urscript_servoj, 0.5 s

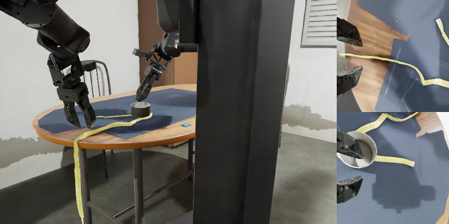R joints -5 -17 30 -98 34 39 60, 380 -62 69, 16 47 -87, 95 -30 1, 39. L joints 27 47 -17 -123 -8 52 -35, 215 259 40, 16 -24 -96, -85 -53 0, 43. Camera -678 561 329, 77 -58 -25, -60 -80 0
servoj([-0.0914, -0.2917, 0.5161, -1.7101, 0.5882, 0.6846, 1.0486]) # right
rq_move(149) # right
servoj([0.4700, 0.8272, -0.3030, -2.1534, -0.1339, 0.9089, -0.6037]) # left
rq_move(138) # left

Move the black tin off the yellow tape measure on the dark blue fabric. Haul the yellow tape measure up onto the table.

servoj([-0.1414, -0.2952, 0.5598, -1.5584, 0.4961, 0.6003, 0.9504]) # right
rq_move(186) # right
servoj([0.4402, 0.8023, -0.3353, -2.0683, -0.1422, 0.8478, -0.5932]) # left
rq_move(181) # left
